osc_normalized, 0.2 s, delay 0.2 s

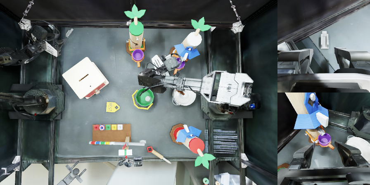R 181 -206 105, 39 -78 -49, -89 -45 1, 70. L 341 389 35, 67 -49 -56, -59 -81 0, 40. Camera 2 -3 852, 6 -3 -100, 0 -100 3

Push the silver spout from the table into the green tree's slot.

[-0.001, -0.016, -0.001, -0.008, -0.010, -0.006, -1.00, 0.000, 0.000, 0.000, 0.000, 0.000, 0.000, -0.13]
